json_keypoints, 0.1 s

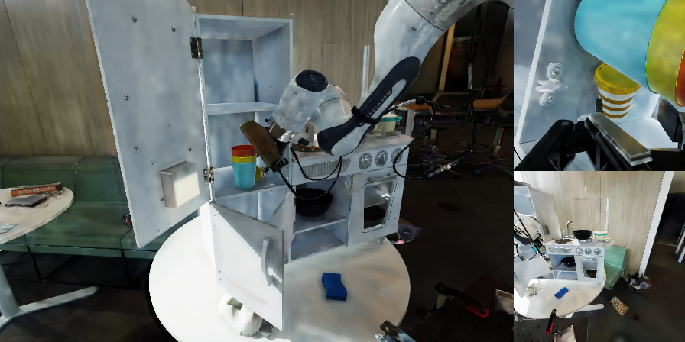R 672 166 -23, 69 0 -72, 70 23 67, 56. Camera -43 549 218, 85 -43 -31, -46 -89 -3
{"arm": {"points": [589.5, 166.0, 63.7, 645.5, 157.9, -48.8, 699.2, 175.1, 2.6]}}

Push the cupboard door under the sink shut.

{"arm": {"points": [534.8, 169.2, 79.6, 595.1, 161.8, -28.0, 637.2, 176.2, 10.8]}}
